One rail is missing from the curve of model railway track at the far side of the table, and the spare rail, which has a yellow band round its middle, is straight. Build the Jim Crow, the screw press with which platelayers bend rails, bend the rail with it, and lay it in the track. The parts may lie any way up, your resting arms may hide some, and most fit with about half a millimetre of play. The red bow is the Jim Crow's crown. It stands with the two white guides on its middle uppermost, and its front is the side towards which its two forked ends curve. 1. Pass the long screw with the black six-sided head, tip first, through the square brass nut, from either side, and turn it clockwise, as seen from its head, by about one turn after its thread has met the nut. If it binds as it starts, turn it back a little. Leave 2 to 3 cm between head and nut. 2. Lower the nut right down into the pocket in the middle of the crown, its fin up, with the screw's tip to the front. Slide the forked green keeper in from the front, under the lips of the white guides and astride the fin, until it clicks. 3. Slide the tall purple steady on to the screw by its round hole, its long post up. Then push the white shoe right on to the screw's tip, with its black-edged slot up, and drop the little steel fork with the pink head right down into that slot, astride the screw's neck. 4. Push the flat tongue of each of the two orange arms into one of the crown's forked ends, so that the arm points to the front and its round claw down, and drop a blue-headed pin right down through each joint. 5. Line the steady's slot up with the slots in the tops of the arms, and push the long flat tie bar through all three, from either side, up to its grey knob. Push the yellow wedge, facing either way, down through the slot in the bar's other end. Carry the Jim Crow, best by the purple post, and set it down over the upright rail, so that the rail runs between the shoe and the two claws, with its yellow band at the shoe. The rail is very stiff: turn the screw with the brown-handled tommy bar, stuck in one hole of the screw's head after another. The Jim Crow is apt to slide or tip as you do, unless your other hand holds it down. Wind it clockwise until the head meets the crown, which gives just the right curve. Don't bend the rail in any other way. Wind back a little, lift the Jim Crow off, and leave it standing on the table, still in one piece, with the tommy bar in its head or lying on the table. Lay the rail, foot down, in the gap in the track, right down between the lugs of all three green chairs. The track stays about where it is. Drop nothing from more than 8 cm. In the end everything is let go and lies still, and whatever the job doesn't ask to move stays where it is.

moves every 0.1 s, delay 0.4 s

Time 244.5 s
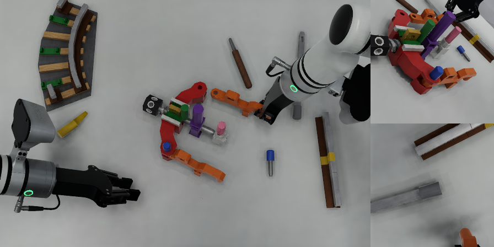C569 R535688328479597511457501410014e557565286 L477682290579561502545444430028e400596251

R497500500
R495499501
R494499501
R495499502
R495501502
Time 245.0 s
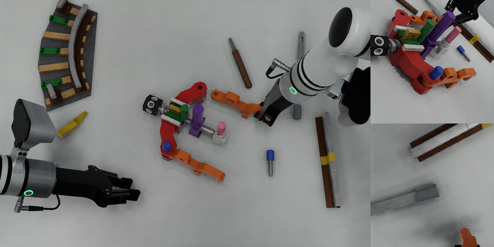C569 R535689328479597511455500411014e557566286 L477682290579561502545444430028e400596251

R494501502
R493501502
R493500502
R495500501
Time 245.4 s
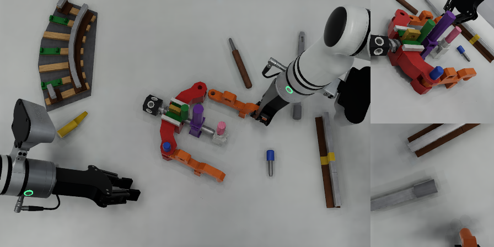C569 R534689328479597510455500411014e556567286 L477682290579561502545444430028e400596251

R497500500
hold
hold
hold
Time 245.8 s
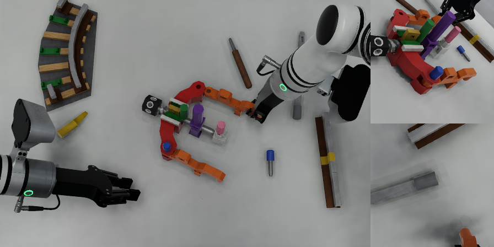C569 R532689329479597511455500411014e554568286 L477682290579561502545444430028e400596251

hold
R499500502499499500490
R498499504499498499490
R499501502
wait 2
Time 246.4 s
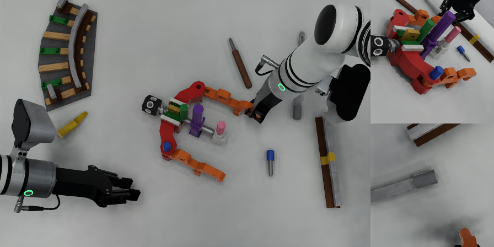C569 R531689330479597510455500410014e554569286 L477682290579561502545444430028e400596251

hold
hold
R499500501500499500508
R496501503
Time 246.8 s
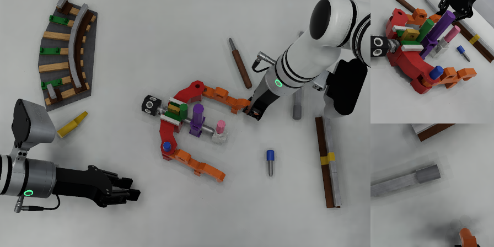C569 R530689330479597509457500410014e553571285 L477682290579561502545444430028e400596251

R494501503500499501500
R494501501
R494501501
R493501501
R496501500
hold
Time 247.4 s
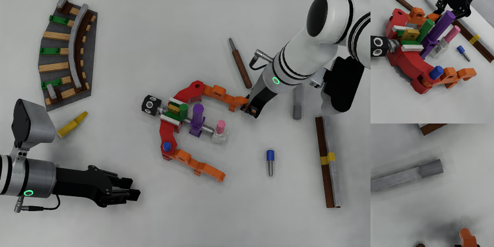C569 R529689332479597509458500409014e553572285 L477682290579561502545444430028e400596251

hold
hold
R500500499500499500521 L502487508499499500500
R500500499500499500521 L504475517498498500500
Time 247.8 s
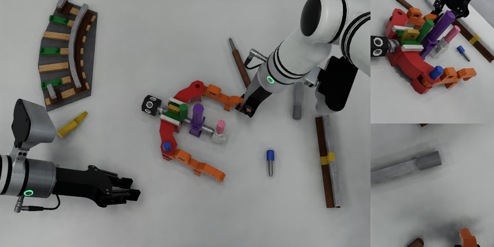C569 R527690332478597509458499409014e551574284 L477682290579561502545444430028e400595251

R500500500500500500514 L503473520500498501500
L502475519500498501500
L502472520499498500500
L502474520500498500500
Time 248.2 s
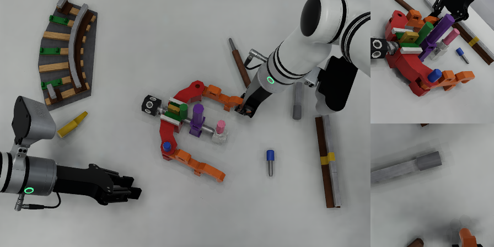C569 R527690332478597509458499409026e551574284 L478679292579561502545443432028e399594252

L502474519500498501500
L503472520499497501500
L502473519
L502473519500498500500
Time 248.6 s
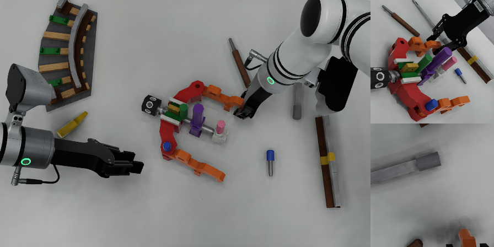C569 R527690332478597509458499409034e551574284 L480668299579561503548441435028e397586257

L503471520499497500500
L504473519
R501496500 L504473519500498500500
R502492499 L504471520499497500500
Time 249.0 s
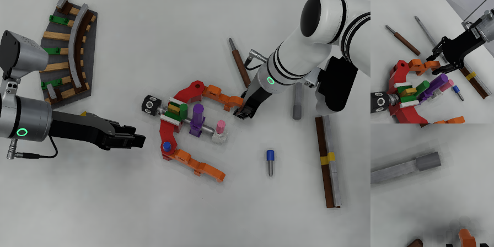C569 R527690332478597509458499409034e551574284 L481658307579561505551441438028e396579261

R501491501 L503473519
R501487502 L501485510
R502483499 L500495504
R503480500 L499500500
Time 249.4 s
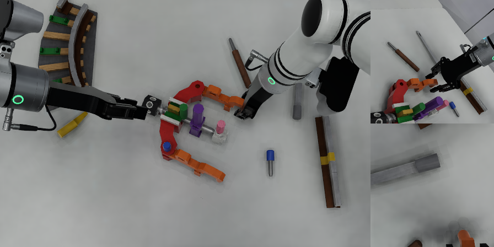C569 R527690331479597509458499409034e552574284 L483648313579561507553439441028e397573264

R504479502
R502487501508497503484
R500494499515494506484
R503496498517495507489
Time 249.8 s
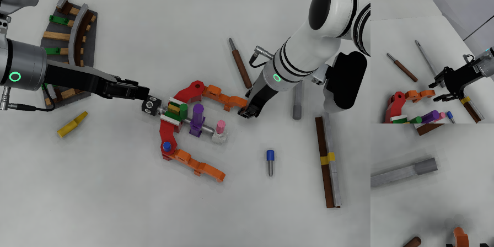C569 R528685330479597508459499409034e552567286 L484641318579561508553439441028e398569267

R507496500518496506500
R511498498517497505500
R511500496517497505500
R511501495517496504500
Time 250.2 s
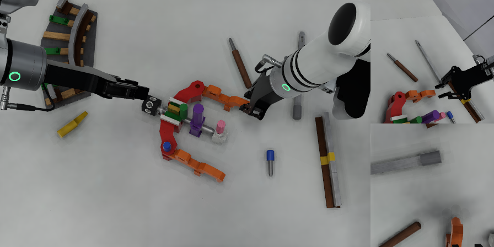C569 R527680329472594520466509406019e561557286 L484641318579561508553439441028e398569267

R511502492516496503500
R509503490516496502500
R508503490517495502500
R505503488517495501500
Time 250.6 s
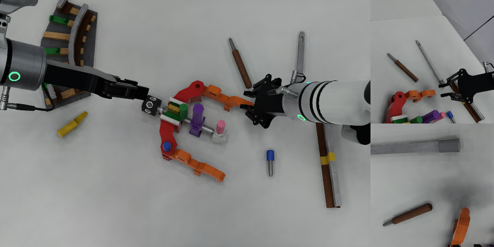C569 R527678329461582541473532409018e584564281 L483641318579561508553439441028e398569267

R505504486517495500500e519542451
R502503486517495500500
R503502488517495499500
R503502487517495497500
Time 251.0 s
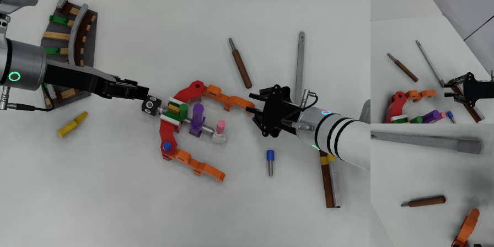C569 R530677328454568558479555419018e601581266 L483641318579561508553439441028e398569267

R502502486517494495500
R501499488517495494500
R500498489518495493500
R501498488516495491500
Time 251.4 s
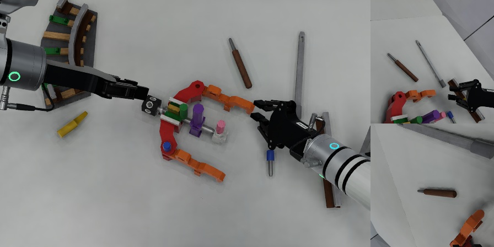C569 R531676324450551570485574435018e606596247 L483641318579561508553439441028e398569267

R501497488515495489500
R502497488512496488500
R502499487510496486500
R502498487507496485500
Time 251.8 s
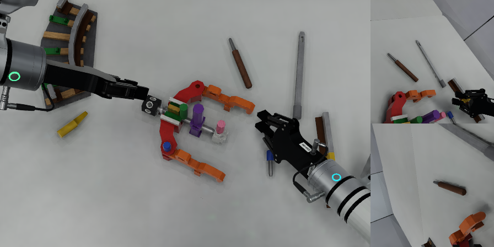C569 R532676319449538577498589455018e603602239 L483641318579561508553439441028e398569267

R503498488505496484500
R505499488501496483500
R506500488499496483500
R505500488496495484500
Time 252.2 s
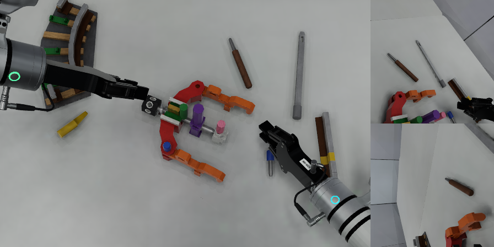C569 R533675315450534580521594473018e603604233 L483641318579561508553439441028e398569267

R504502488495495484500
R503500488493496486500
R503501489491496485500
R504498494492495484500
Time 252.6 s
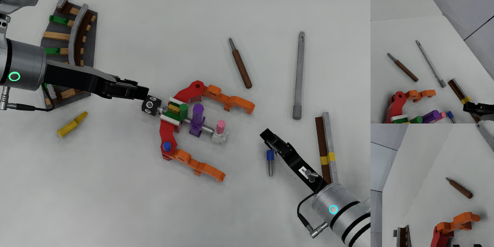C569 R535674310454544577548585480018e607602227 L483641318579561508553439441028e398569267

R504496496493493484500
R503497496492493485500
R502497497491493485500
R501496496490492486500
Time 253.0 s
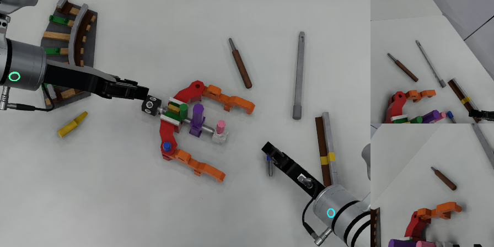C569 R536675305461561569569569477018e610596234 L483641318579561508553439441028e398569267

R500496496490491486500
R502497497490491486500
R500496496489492487500
R500496496489492487500
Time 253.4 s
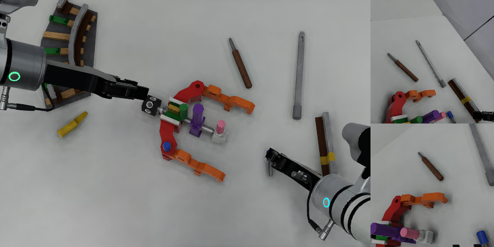C569 R537675302471577556584549477018e608585255 L483641318579561508553439441028e398569267

R501497497488491487500
R500497497488491488500
R499495498488492489500
R499496496487492489500
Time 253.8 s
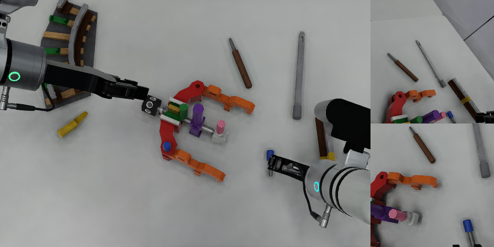C569 R539675299482590539595527482018e597571273 L483641318579561508553439441028e398569267

R498497495486493490500
R496498497492497495500
R496499499
R499500498
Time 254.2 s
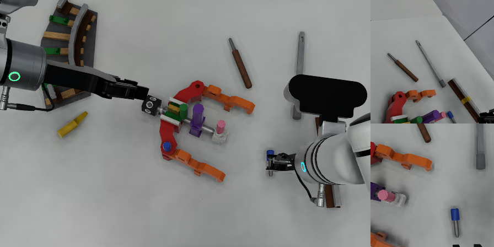C569 R540675297496598520599506492018e583557282 L483641318579561508553439441028e398569267

hold
hold
R500514504
R500528509
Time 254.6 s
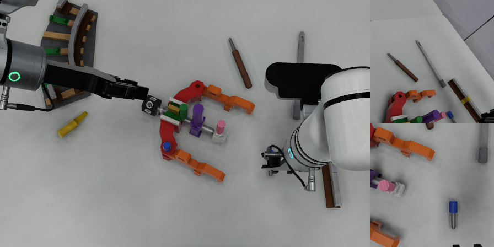C569 R540674296502599510600499496018e575552285 L483641318579561508553439441028e398569267

R500534508
R499521503
R499517500
R500519503
R501520501
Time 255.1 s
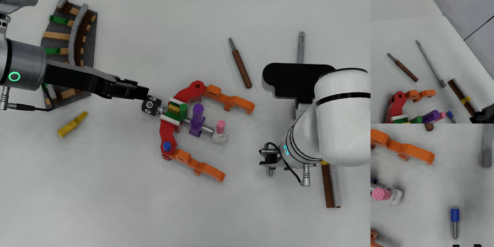C569 R540681299502599511600498496018e573558285 L483641318579561508553439441028e398569267

R499517500
R499513500
R500510500
R500509499
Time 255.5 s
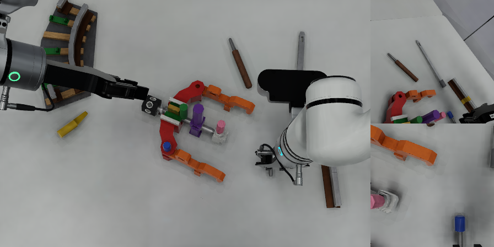C569 R540689301502599511600499496018e572565285 L483641318579561508553439441028e398569267

R500508499
R500508499
R501508500
R500507499
